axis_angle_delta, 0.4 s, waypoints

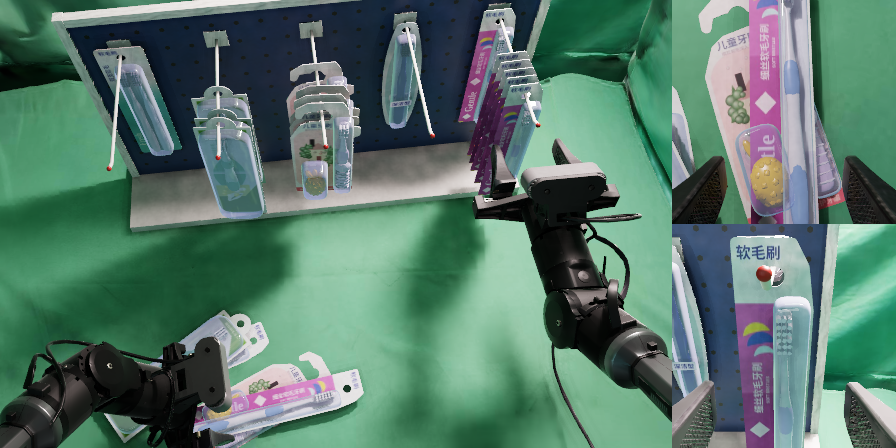R 461 -211 236, 99 10 -11, 10 -99 0, 68. L 204 170 58, 9 -49 -86, -98 -20 1, 65. Camera -8 4 908, 49 2 -87, 0 -100 -2

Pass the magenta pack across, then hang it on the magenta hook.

right position: -4.2 3.2 -2.1; rotation: 0.59 0.79 0.18 26.6; gripper: 6.8
left position: 0.1 0.2 -2.7; rotation: 0.42 0.40 0.81 1.6; gripper: 6.4
